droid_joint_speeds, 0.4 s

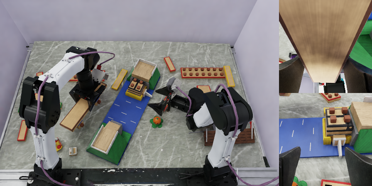R joints 15 108 24 76 -47 -5, 331 -93 89, 47 88 -9, 88 -47 -1, 78. L joints -20 113 91 -78 3 10, 291 205 99, -14 -1 -99, -48 -87 8, 64. Camera -189 9 974, 52 -4 -85, -2 -100 3

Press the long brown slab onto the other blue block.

[0.00, 0.00, 0.00, 0.00, 0.00, 0.00, 0.10, 0.06, 0.04, -0.24, 0.21, 0.00, 0.04, 0.73]
